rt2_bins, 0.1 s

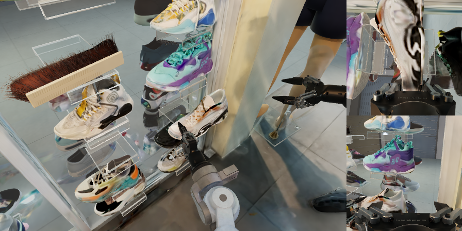R 418 -324 748, 92 28 -28, 29 -96 -1, 103. L 586 -72 596, 95 -32 0, 0 -2 -100, 32. Camera 212 261 1159, 55 -45 -71, -63 -78 0

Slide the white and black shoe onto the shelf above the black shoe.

0 128 128 128 128 128 128 0 138 128 128 128 128 130 255
